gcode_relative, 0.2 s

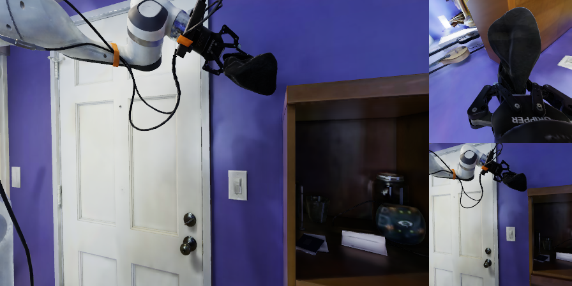R 495 -385 535, 58 -66 -48, 8 64 -77, 61. Camera -65 -654 293, 84 55 -1, 55 -84 -1

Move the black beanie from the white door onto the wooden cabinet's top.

G91 G1 X15.6 Y-44.2 Z-3.1 A-4.0 B1.7 C-1.1 S21.1
